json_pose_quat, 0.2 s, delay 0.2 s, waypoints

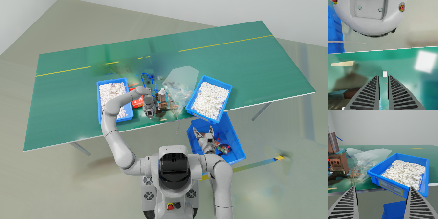R 332 -256 172, 92 1 -38, 2 -100 2, 119. L 516 137 38, 1 0 -100, -10 99 0, 19. Camera -187 48 1417, 48 -2 -87, -5 -100 -1
{"right": {"position": [0.332, -0.256, 0.172], "rotation": [0.002, 0.831, 0.013, 0.556], "gripper": 0.119}, "left": {"position": [0.516, 0.137, 0.038], "rotation": [0.003, -0.052, 0.999, -0.002], "gripper": 0.019}}

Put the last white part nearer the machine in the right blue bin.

{"left": {"position": [0.514, 0.139, 0.028], "rotation": [0.002, -0.053, 0.999, -0.003], "gripper": 0.020}}
